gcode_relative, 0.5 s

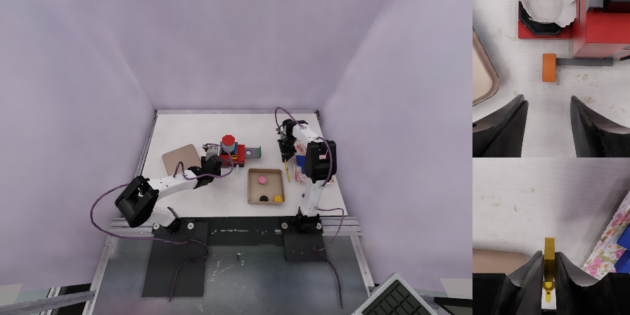R 355 -267 54, 3 1 -100, 9 -100 0, 8. L 284 131 78, 76 0 -65, -1 -100 -1, 45. Camera -164 14 945, 51 -1 -86, 0 -100 1

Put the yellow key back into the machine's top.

T1 G91 G1 X-2.1 Y2.4 Z8.1 A0.8 B-0.5 C0.8 S0.0
T2 G91 G1 X0.0 Y0.0 Z0.0 A0.0 B0.0 C0.0 S45.1
